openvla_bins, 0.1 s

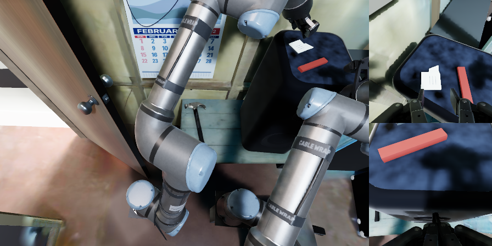R 474 -75 682, 1 -3 100, 100 4 0, 0. L 373 -298 644, 57 15 81, 41 80 -44, 47. Camera 1078, 2 -48 -88

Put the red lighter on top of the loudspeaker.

128 130 127 128 128 128 117 128 128 128 128 128 128 135
